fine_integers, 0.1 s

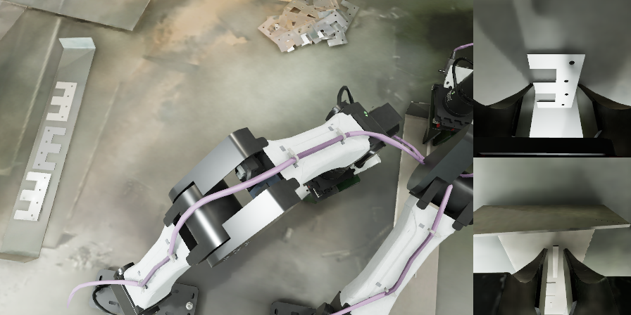R 427 -375 15, -1 0 -100, -8 -100 0, 17. L 269 -104 13, -1 1 -100, -82 -57 0, 48. Camera 67 4 696, 33 6 -94, 17 -99 0
42716,-37491,1463,31357,-1249,-78,1736,26896,-10425,1258,-27804,14570,156,4800

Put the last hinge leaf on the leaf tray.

42546,-37383,2453,31283,-1248,120,1789,26703,-9917,2508,-27823,14442,345,454
